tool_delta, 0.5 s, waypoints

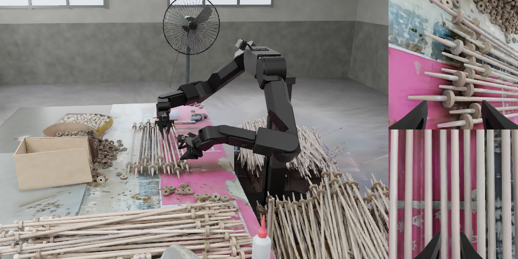R -152 738 1893, 8 86 -50, -99 2 -12, 18. L -55 673 1545, -71 61 35, -15 -62 77, 51. Camera 811, 0 34 94, 100 0 0

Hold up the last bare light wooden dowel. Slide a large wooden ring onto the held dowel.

R509508490497500497501 L500500500500500500499
